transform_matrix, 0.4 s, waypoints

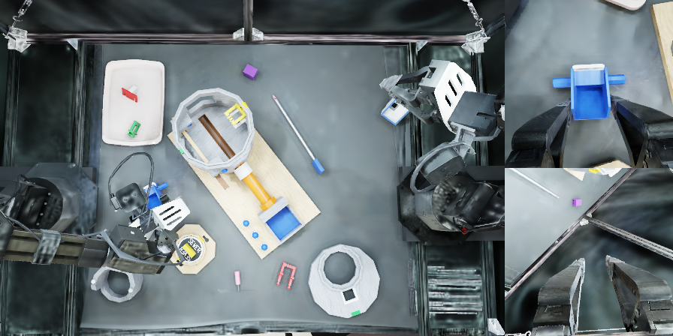R 179 -220 350, 39 57 -72, 26 68 68, 24. L 3 225 41, 48 27 -83, 51 -86 1, 40. Camera 7 6 846, 10 -2 -99, 0 -100 2
right matrix: -0.884 0.260 0.390 0.179 0.454 0.681 0.574 -0.220 -0.116 0.684 -0.720 0.350; gripper: 0.024
left matrix: 0.717 0.507 0.479 0.003 0.427 -0.862 0.275 0.225 0.552 0.007 -0.834 0.041; gripper: 0.040

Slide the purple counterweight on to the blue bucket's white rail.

right matrix: -0.884 0.259 0.390 0.179 0.453 0.681 0.575 -0.220 -0.116 0.685 -0.720 0.350; gripper: 0.025
left matrix: 0.711 0.515 0.478 0.004 0.435 -0.857 0.277 0.226 0.552 0.011 -0.833 0.035; gripper: 0.000
